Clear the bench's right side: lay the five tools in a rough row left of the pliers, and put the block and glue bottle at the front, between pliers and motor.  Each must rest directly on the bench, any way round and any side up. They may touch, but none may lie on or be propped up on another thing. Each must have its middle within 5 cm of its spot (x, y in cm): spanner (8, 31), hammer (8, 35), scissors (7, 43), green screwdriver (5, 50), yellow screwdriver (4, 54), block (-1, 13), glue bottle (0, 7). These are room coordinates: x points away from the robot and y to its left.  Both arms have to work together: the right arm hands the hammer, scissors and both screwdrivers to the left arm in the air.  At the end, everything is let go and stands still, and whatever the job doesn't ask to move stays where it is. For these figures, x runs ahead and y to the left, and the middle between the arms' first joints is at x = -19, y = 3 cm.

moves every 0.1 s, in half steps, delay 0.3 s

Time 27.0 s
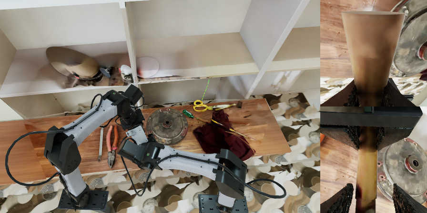C557 R482704341494568573588468536052 L475707356529596500589473537024

R560454468494486501500 L482508496498504500490
R596470492492480498500 L454512484497508503490
R623488517492476492500 L420524472495512513490
R657504543493472484500 L371536470494518529490
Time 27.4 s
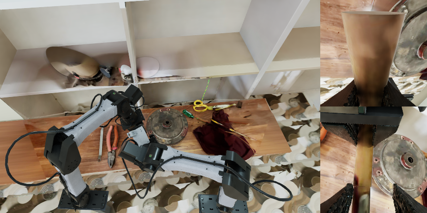C557 R485699338492568573587469538052 L476706356531595500588471537024

R693514565497476469500 L320550461488522545490
R730528573502482453500 L268570455482530564490
R714552559494476452500 L266562449472532561490
R633558527486452472494 L320532479479536538490
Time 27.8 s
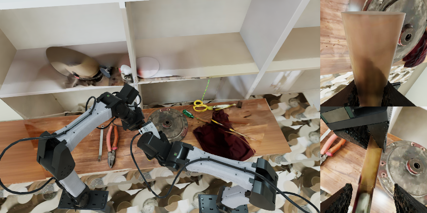C557 R492693339469568567584487552054 L477702356544590504584458533024

R598558519483440486494 L342526500484538527490
R593554516485436495493 L347534507480536526490
R583548514489434502500 L347542516478534526490
R576548510492430507495 L368558514476532523490
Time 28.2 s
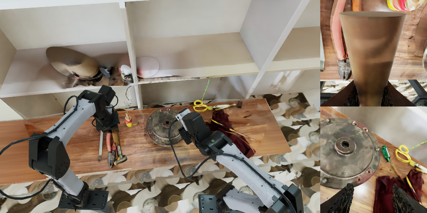C557 R532696354488572568582468548050 L443710354518598495595483526024

R571550512492430508500 L383568511477528520490
R569558513490430508495 L413582503480524516490
R570552517494430511500 L434594504485518513490
R572532526501432513495 L455604498486514509490
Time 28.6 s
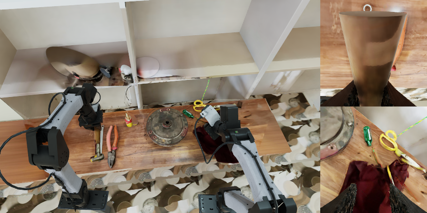C557 R558701359485577562574468559043 L421715359507599490599494516024

R578524529505436513500 L469608493487508505490
R576526527505440515500 L475592492489504506490
R575530521504444517500 L479576491489502504490
R567534511502456521500 L483556492489500504490
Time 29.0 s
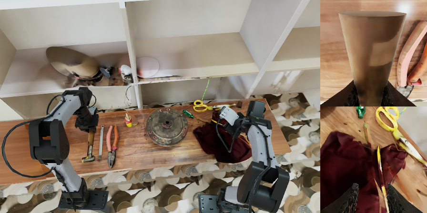C557 R580711363476584550562474574037 L413726361503599487600498508024

R558538498501464525500 L484548488489500506490
R534536487500476527500 L485540484487500505490
R518532483500484529500 L485538484487500505490
R493522484499490531500 L485534486487498505490
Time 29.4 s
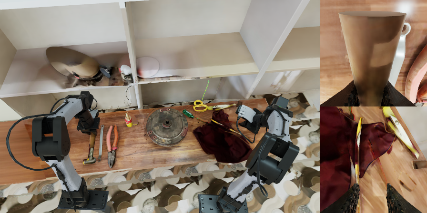C557 R601717369470585543548474584037 L412734361503599487600498506024

R484514490502494529500 L485534486487500505490
R472508496504496529500 L485534486487500505490
R466504499504496528500 L485534486489498506490
R463504502506496528500 L485532486489498506490
